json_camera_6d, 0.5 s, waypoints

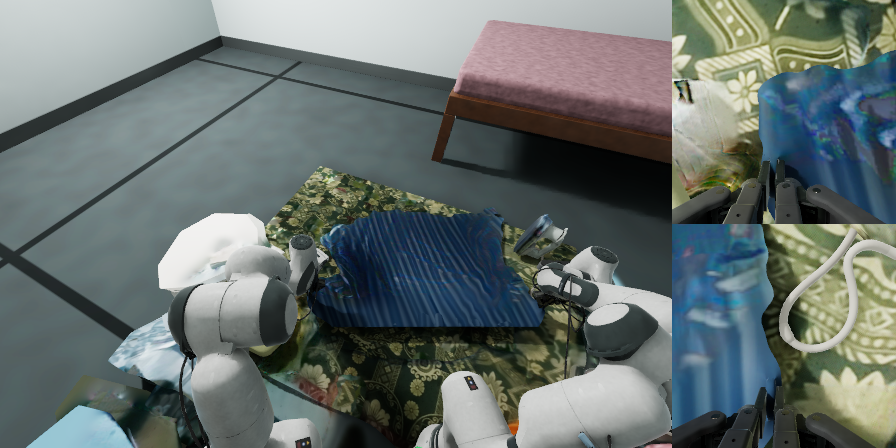R 784 306 1137, 3 62 78, 99 6 -8, 10. L -105 272 1185, 0 62 79, 100 -3 2, 9. Camera 1128, -1 -66 -75
{"right": {"position": [0.784, 0.306, 1.137], "rotation": [0.096, -0.782, 0.616, 0.995, 0.057, -0.083], "gripper": 0.010}, "left": {"position": [-0.105, 0.272, 1.185], "rotation": [-0.035, -0.785, 0.618, 0.999, -0.026, 0.024], "gripper": 0.009}}

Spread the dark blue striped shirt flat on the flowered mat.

{"right": {"position": [0.784, 0.298, 1.127], "rotation": [0.096, -0.754, 0.649, 0.995, 0.052, -0.087], "gripper": 0.000}, "left": {"position": [-0.105, 0.267, 1.176], "rotation": [-0.035, -0.755, 0.655, 0.999, -0.024, 0.026], "gripper": 0.000}}
